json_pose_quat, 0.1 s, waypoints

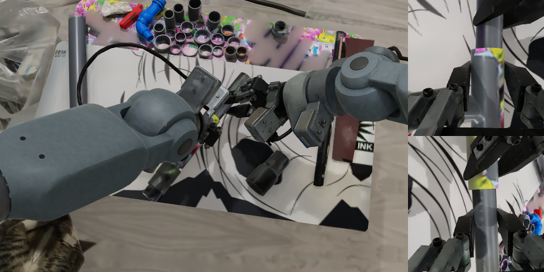R 556 -83 62, 35 63 -69, 55 46 70, 25. L 531 -47 56, 30 -29 -91, -76 -65 -4, 33. Camera 171 41 1043, 32 -7 -94, -22 -97 0
{"right": {"position": [0.556, -0.083, 0.062], "rotation": [0.047, 0.342, 0.854, 0.388], "gripper": 0.025}, "left": {"position": [0.531, -0.047, 0.056], "rotation": [0.068, 0.885, -0.415, 0.199], "gripper": 0.033}}

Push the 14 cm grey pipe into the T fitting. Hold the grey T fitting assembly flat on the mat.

{"right": {"position": [0.556, -0.082, 0.063], "rotation": [0.046, 0.341, 0.854, 0.390], "gripper": 0.044}, "left": {"rotation": [0.065, 0.884, -0.418, 0.201], "gripper": 0.000}}
